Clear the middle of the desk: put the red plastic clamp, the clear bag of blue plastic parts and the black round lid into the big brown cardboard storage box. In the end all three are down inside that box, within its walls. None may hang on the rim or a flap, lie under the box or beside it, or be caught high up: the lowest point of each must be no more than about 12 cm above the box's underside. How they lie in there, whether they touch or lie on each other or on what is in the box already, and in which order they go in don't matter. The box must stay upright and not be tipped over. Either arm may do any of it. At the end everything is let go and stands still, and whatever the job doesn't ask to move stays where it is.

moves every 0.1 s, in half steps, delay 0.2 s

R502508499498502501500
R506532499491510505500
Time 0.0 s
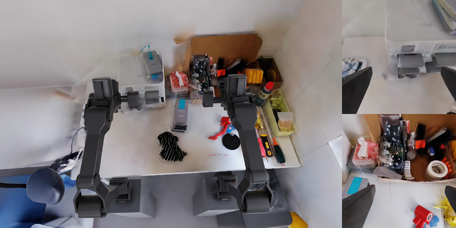C560 R548669373493562578600502507086 L442667371501562578600496502085

R510564494481522511500
R516592488474534515500
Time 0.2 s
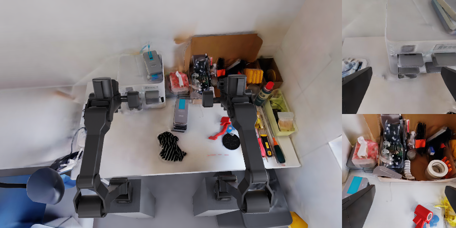C560 R548671373493563577600503506086 L442667371501562578600496502085

R520610479469540515500
R522620469468546513500
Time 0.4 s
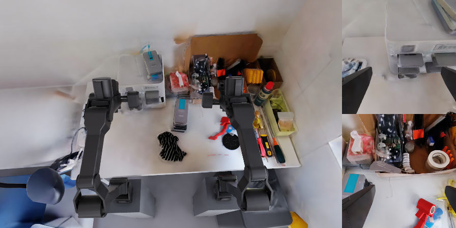C560 R550678372497569573600507497086 L442667371501562578600496502085

R523618459469548511500
R523612452469548506500
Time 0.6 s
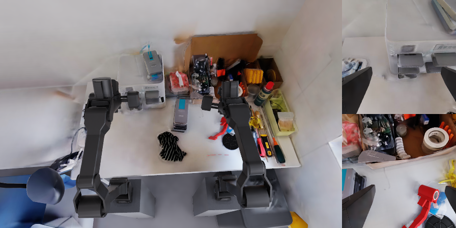C560 R552689370504576565598511482086 L442667371501562578600496502085

R525598451474546503500
R522580453479540500500
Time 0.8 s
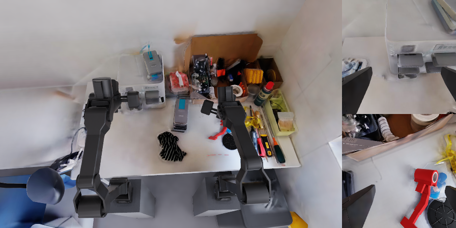C560 R554701365512583555593511464086 L442667371501562578600496502085

R517560461485530497500
R511534475492518498500
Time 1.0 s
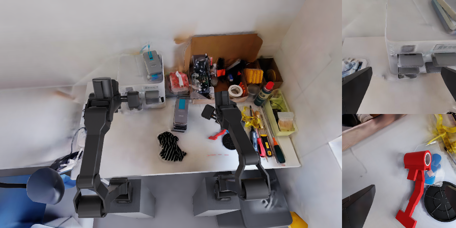C560 R556710360519587545586507449086 L442667371501562578600496502085

R504512491497506499500
hold
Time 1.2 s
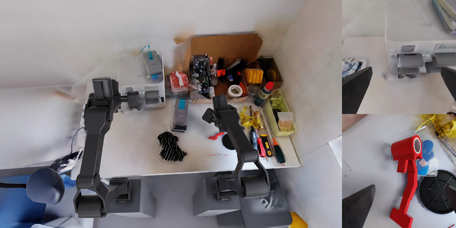C560 R558715357524589538581504441086 L442667371501562578600496502085

hold
hold
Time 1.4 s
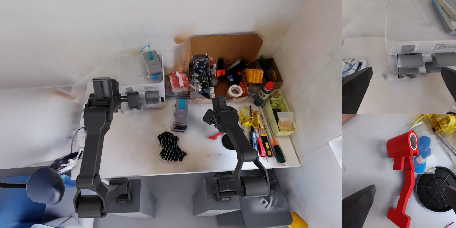C560 R558716356525590537580503440086 L442667371501562578600496502085

hold
R502512503500500500478
R505522504500500500478
R508530502499500498490
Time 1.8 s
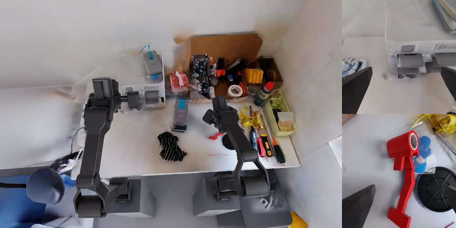C560 R558716356524590537580503440080 L442667371501562578600496502085

R505524501500500500509
R505524504500498500475
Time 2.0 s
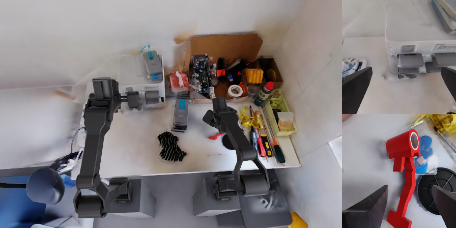C560 R559719357525589537580503440060 L442667371501562578600496502085

R505526504500498500478
R507530505500500500493
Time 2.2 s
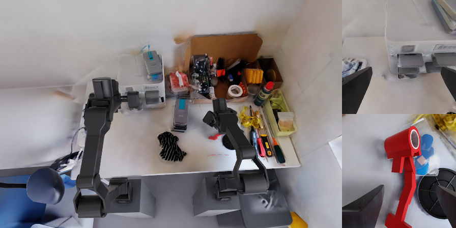C560 R560721357525589537580503440056 L442667371501562578600496502085

R505524501500500500509
R504524502500500500492
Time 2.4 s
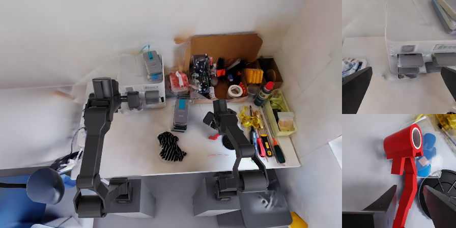C560 R560724357524589538580503441038 L442667371501562578600496502085

R505528504500500500494
R506530506
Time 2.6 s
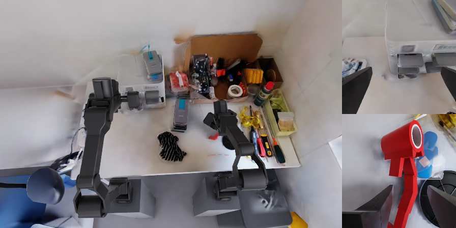C560 R561726358524589538580503440040 L442667371501562578600496502085

R505524504
R502516503497500499492
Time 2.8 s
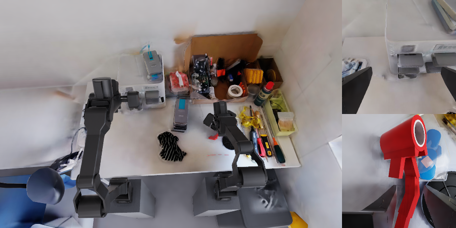C560 R561729358524589538580503440034 L442667371501562578600496502085

R501512502497500499492
R502510503500500500494
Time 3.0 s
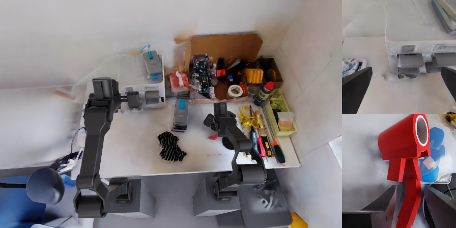C560 R562731359524589538580503440033 L442667371501562578600496502085

R503512501
R502508499500500500473
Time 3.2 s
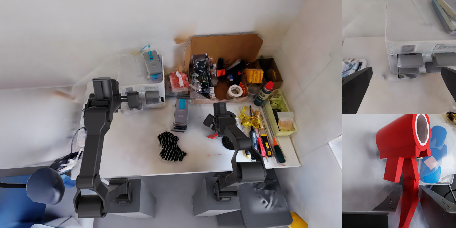C560 R562732359524590537580503440024 L442667371501562578600496502085

R502502499500500500475
R499500498500500500485
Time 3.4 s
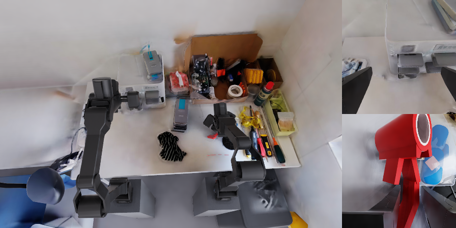C560 R562733359524589537580503440020 L442667371501562578600496502085

R499500498500500500486
R502500499500500500486
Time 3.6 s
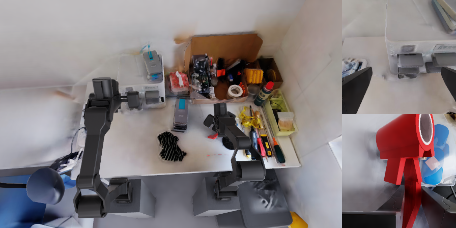C560 R562733359524589537580503440015 L442667371501562578600496502085

R500488500
R500476500
R500470500
R500470500
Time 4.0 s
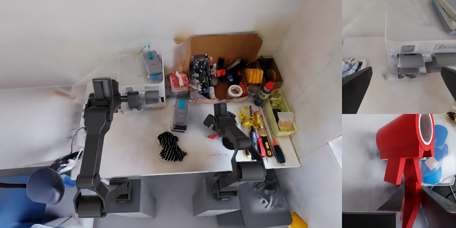C560 R562732359524590537580503440015 L442667371501562578600496502085

R500470500
R500478500
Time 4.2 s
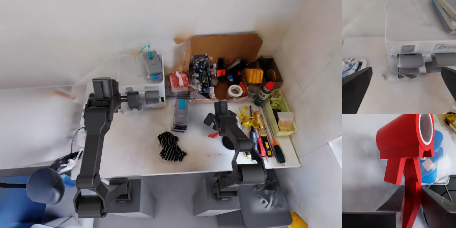C560 R562729359524590537580503440015 L442667371501562578600496502085

R500478500
R500474500
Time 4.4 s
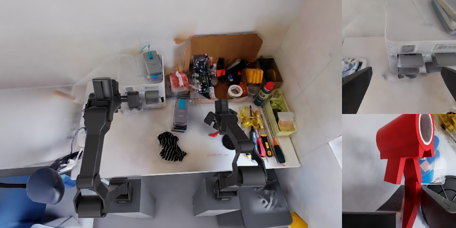C560 R562726359524590537580503440015 L442667371501562578600496502085

R499468503
R501468502
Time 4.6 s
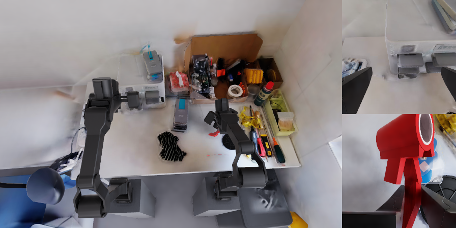C560 R562724359524590537580503440015 L442667371501562578600496502085

R501468502
R501478502
